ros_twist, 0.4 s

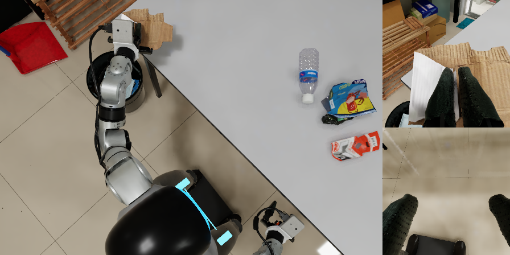R 275 -185 -124, 75 21 -63, 14 -98 -16, 74. L 252 492 145, 68 63 -37, 69 -72 2, 3. Camera 75 42 956, 14 16 -98, 77 -64 0

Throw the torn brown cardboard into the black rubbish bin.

right_twist: {linear: {x: 0.000, y: 0.000, z: 0.000}, angular: {x: 0.00, y: 0.00, z: 0.00}}
right_gripper: {position: 0.074}
left_twist: {linear: {x: -0.194, y: 0.204, z: 0.004}, angular: {x: 0.06, y: -0.04, z: 0.72}}
left_gripper: {position: 0.000}
